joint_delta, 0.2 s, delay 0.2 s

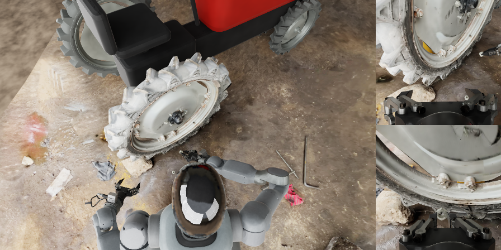R joints -9 52 -61 92 73 -9 12, 521 48 246, 53 64 -56, 68 -71 -16, 18. L joints 110 -81 -75 -135 -13 35 46, 291 335 380, 77 -22 -60, -25 -97 3, 97. Camera -99 35 1645, 51 -2 -86, -2 -100 1

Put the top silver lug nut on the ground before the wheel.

R511544466459482440497482
